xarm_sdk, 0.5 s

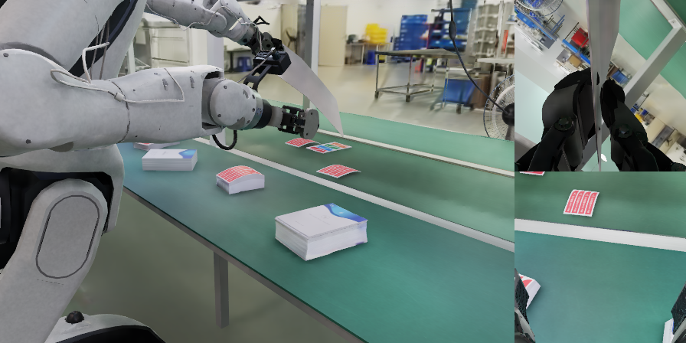R 351 -233 196, 95 17 -27, 17 -99 -1, 120. L 687 159 285, 82 -20 -54, -25 73 -64, 2. Camera -267 -864 370, 60 73 -31, 77 -64 0
right.set_servo_cartesian([351.3, -232.5, 195.6, -177.7, -74.1, 7.7])
right.set_gripper_position(850)
left.set_servo_cartesian([686.5, 158.7, 284.5, -130.4, 32.9, -128.3])
left.set_gripper_position(11)

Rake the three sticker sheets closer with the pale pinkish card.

left.set_servo_cartesian([701.8, 166.0, 279.6, -130.4, 32.9, -127.6])
left.set_gripper_position(0)
